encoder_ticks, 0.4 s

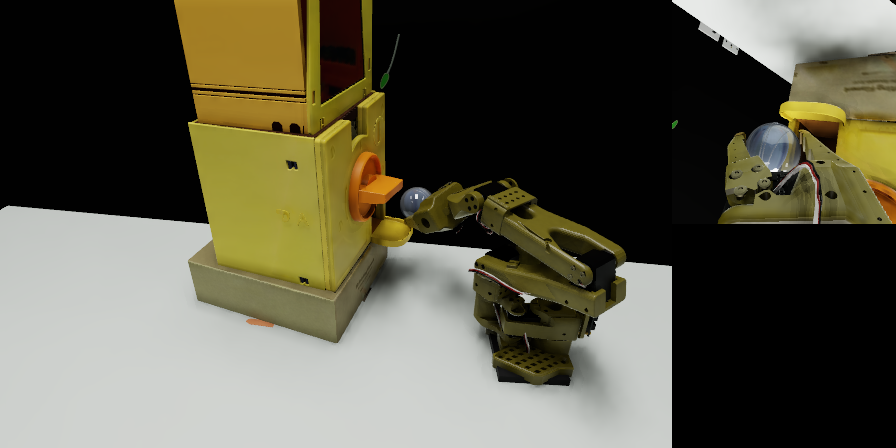R joints 52 -78 72 40 -76, 111 -152 109, 50 -67 -55, 71 68 -19, 45. Camera 141 453 446, 13 -86 -50, -99 -12 -5
2644,1165,2869,2498,1186,45

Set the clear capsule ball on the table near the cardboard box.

2690,1446,2817,2620,1174,30
